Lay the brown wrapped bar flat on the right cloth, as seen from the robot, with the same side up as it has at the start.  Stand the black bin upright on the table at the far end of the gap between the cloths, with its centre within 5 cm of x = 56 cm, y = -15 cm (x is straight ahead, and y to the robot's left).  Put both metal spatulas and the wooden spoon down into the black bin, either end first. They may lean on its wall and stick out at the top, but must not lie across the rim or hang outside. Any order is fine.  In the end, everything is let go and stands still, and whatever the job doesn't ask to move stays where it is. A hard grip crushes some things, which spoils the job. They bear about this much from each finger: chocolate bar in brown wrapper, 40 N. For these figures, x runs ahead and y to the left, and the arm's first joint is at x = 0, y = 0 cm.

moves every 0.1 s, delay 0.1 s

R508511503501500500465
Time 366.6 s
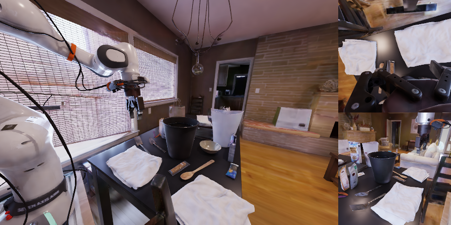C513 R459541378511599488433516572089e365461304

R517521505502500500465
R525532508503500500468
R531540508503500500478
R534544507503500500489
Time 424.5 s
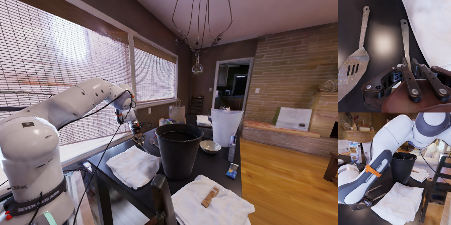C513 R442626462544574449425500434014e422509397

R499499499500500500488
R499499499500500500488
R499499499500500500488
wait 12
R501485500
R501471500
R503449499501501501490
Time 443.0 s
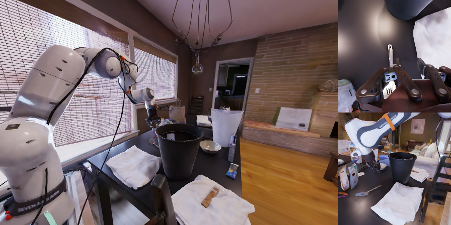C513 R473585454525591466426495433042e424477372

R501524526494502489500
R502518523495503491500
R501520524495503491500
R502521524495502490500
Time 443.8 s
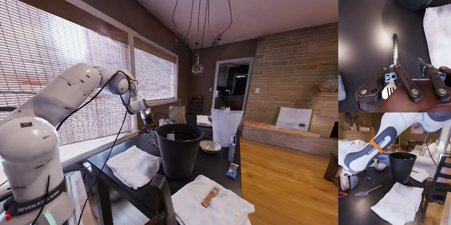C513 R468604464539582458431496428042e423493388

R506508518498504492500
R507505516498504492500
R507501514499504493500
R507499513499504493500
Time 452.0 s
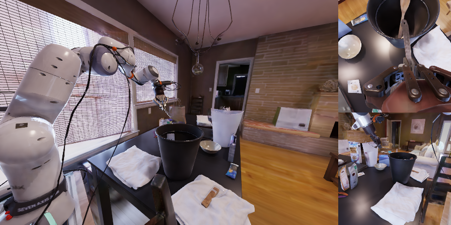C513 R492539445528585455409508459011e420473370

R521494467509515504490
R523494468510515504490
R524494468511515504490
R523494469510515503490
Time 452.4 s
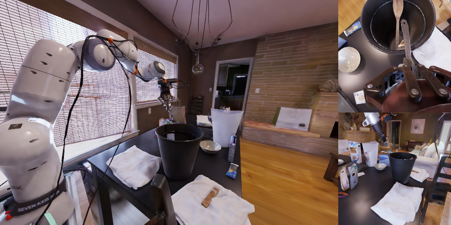C513 R501536433516590459403508478011e422470363

R524493469510515503490
R524493470511515503490
R523493472511515503490
R524493471511515503490
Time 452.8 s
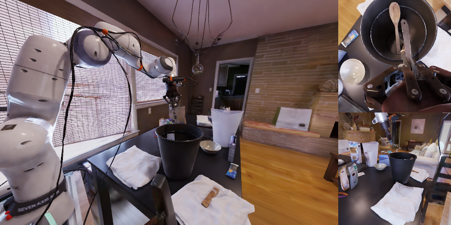C513 R508534423509593465400507493011e424468358

R524493472510515503490
R523494475510513503490
R516496485508509502490
R514496489507508502490
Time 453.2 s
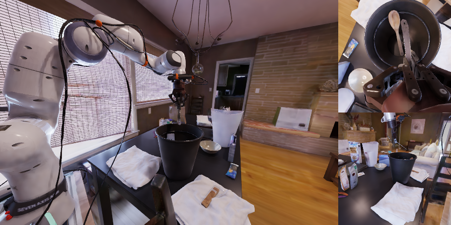C513 R516532412501596472401504510011e426467353

R511496493506507501490
R511496495506506501490
R511496496506505501490
R510496497505504501490
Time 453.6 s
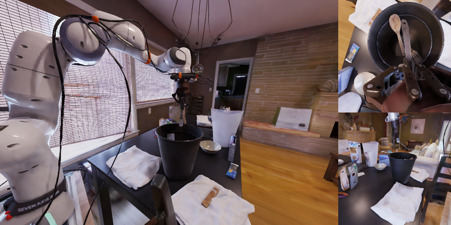C513 R520531407498597477402503519011e427466351

R508496499505503501490
R508496501504502501490
R507496502504502501490
R508496502504502501490
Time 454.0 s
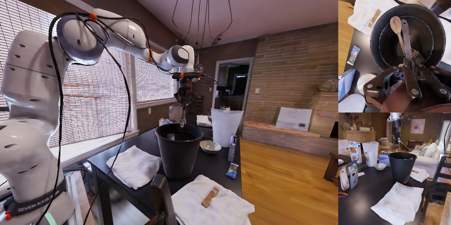C513 R522531404497598479403502523011e427466349

R508495503504502501490
R507495504504501501490
R505496507503500500490
R504496508
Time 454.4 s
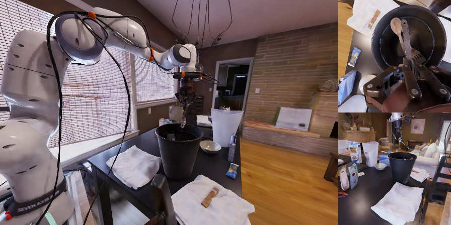C513 R523530402496598481403501526011e428466349

R503497509
R503497509
R503497508
R503499507
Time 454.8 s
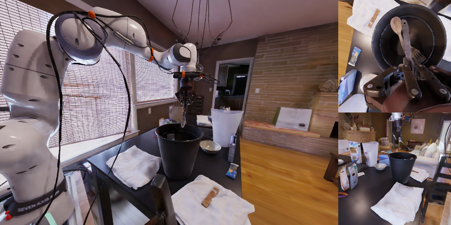C513 R524529403496598483404501526011e428466348

R502500505
R502502504
R502503502
R502503500
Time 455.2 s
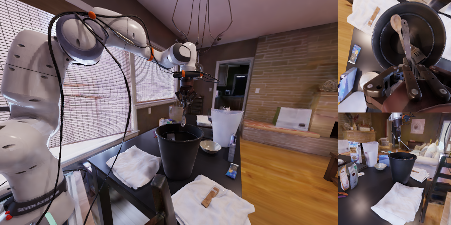C513 R524529404496599483403501526011e428466349

R501501499
hold
R500499498
R499499498
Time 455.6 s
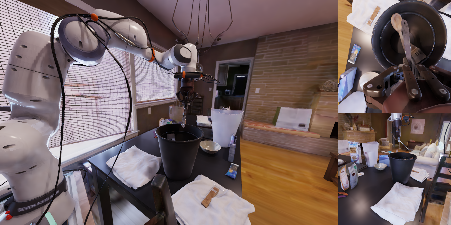C513 R525530405496599483403501526011e429467349

R499499498
R499499498
R498499498
R498500498
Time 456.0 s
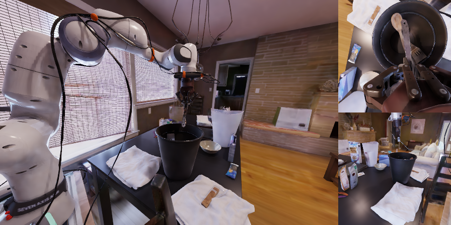C513 R525530405496599483403501525011e429467349

R498500498
R498500498
R498500498
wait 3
R500514500504500497490
R500528500507500494490
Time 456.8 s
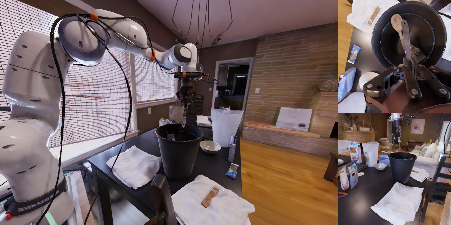C513 R524530405496598483403500525011e428467349

R500542501511500490490
R496550499513500489490
R492552497514500488490
R489539495511500490490
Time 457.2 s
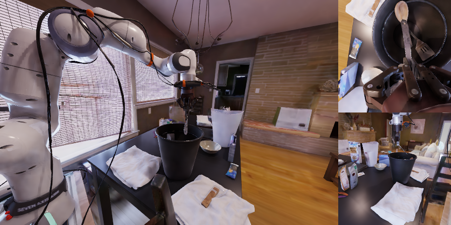C513 R528541406503600492403505525011e425464346

R488538494510500491490
R489538495510500491490
R491543497511500490490
R492535496509500492490
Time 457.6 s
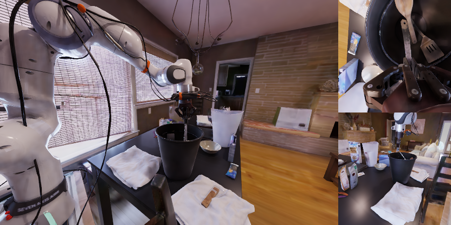C513 R527555406512599503404511526011e420461343

R492537495507500493490
R493537496506500494490
R495541497506500495490
R496533498505500496490
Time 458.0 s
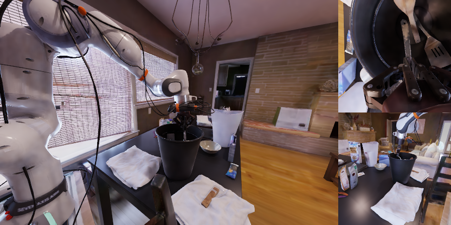C513 R525566406516598507405514527011e420461342

R498536499503500497490
R501539500502500497490
R502544501502500497490
R503539501502500497490
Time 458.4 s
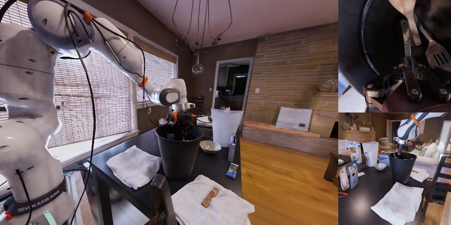C513 R524577405517598509405514527011e422462343

R503536501502500497490
R503530501
R503525501
R503521500
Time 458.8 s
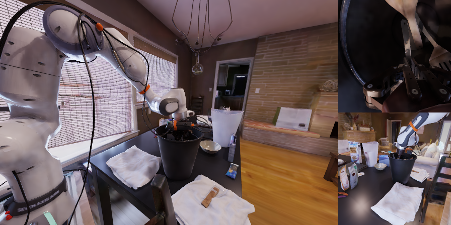C513 R524588405517598510405514527011e427464345

R503518500
R503515500
R503513500
R503511500
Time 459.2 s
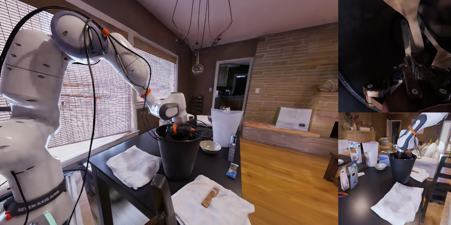C513 R524593405517598510405514527011e429466346

R503511500
R503511500
R503509500
R502506500
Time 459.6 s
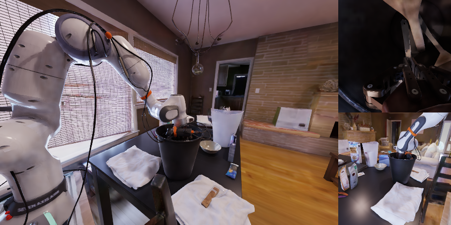C513 R524596405517598510405514527011e431467347

R502504500
R502502500
R502501500
R502501500
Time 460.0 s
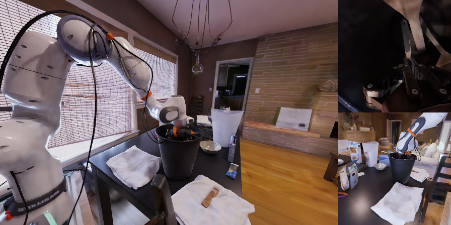C513 R524597405517598511405514527011e431468347

R501502499
hold
hold
hold
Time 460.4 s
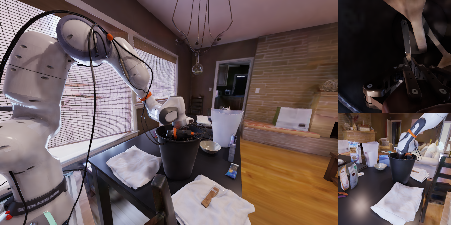C513 R525597405519597511405516527011e431468347

hold
hold
R500499500500501501523
R500499500500501501523
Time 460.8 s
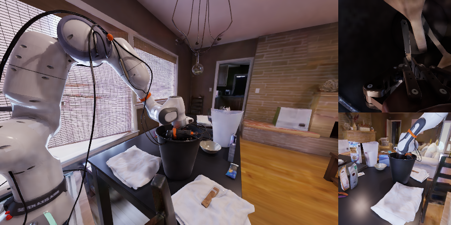C513 R524597405520597511405516526011e431468348

R500499500500501501523
R500499500500501501513
hold
hold
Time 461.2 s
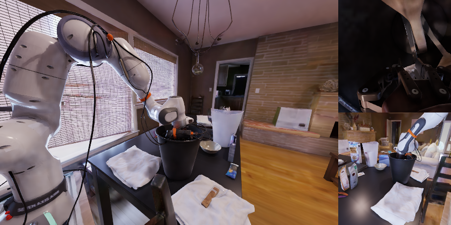C513 R524597405520597511405516527035e431468348

hold
hold
hold
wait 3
R500486500
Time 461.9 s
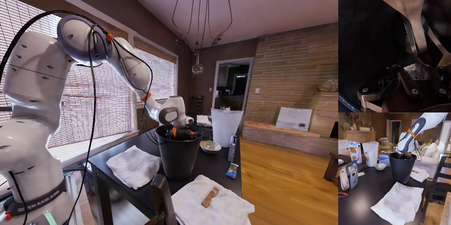C513 R525597405519598511405516527035e431467347

R500471500
R500448500
R498430500
R496420500
